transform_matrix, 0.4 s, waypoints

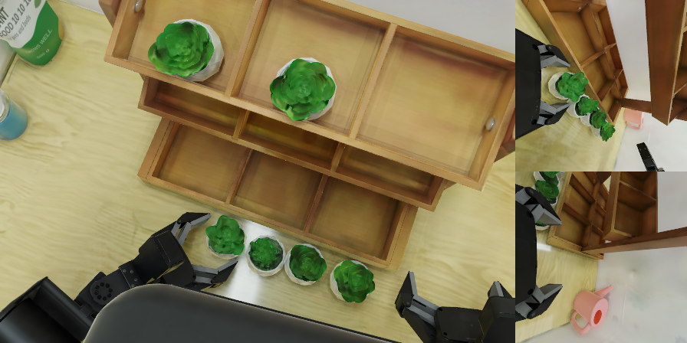R 256 -224 146, 79 14 -59, 15 -99 -3, 107. L 227 99 44, 61 -59 -53, -69 -72 0, 74. Camera 154 16 906, 22 6 -97, 26 -97 0
right matrix: 0.588 0.150 0.795 0.256 0.066 -0.988 0.138 -0.224 0.806 -0.028 -0.591 0.146; gripper: 0.107
left matrix: 0.380 -0.695 0.611 0.227 -0.369 -0.719 -0.589 0.099 0.848 -0.002 -0.529 0.044; gripper: 0.074

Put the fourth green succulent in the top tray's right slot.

left matrix: 0.379 -0.695 0.611 0.236 -0.369 -0.719 -0.589 0.089 0.849 -0.002 -0.529 0.038; gripper: 0.045
